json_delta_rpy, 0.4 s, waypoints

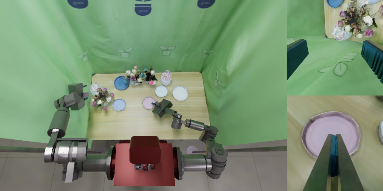R 432 -80 47, 50 50 -70, 71 -70 1, 0. L 416 385 343, 55 -1 -83, -83 -2 -55, 74. Camera 38 14 1246, 37 -1 -93, 0 -100 1

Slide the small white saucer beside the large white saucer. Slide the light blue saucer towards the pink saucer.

{"left": {"position": {"x": 65.9, "y": -77.0, "z": -95.5}, "rotation": {"roll": -15.1, "pitch": 0.7, "yaw": 12.0}}}
